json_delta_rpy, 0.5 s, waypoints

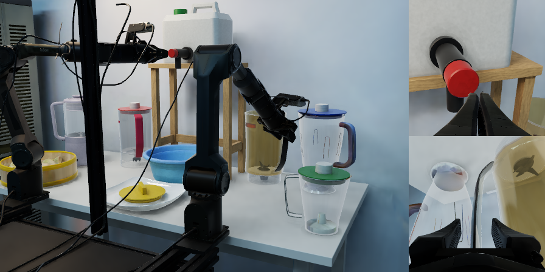R 449 -346 174, 67 -25 -70, 40 91 5, 44. L 311 17 435, 94 -34 0, -34 -94 0, 0. Camera -817 -725 421, 87 46 -18, 47 -88 -1

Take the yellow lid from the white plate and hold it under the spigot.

{"right": {"position": {"x": -47.9, "y": 29.0, "z": 24.8}, "rotation": {"roll": 2.4, "pitch": 1.7, "yaw": 3.4}}, "left": {"position": {"x": 0.0, "y": 0.0, "z": -0.2}, "rotation": {"roll": -0.1, "pitch": 0.0, "yaw": 0.0}}}
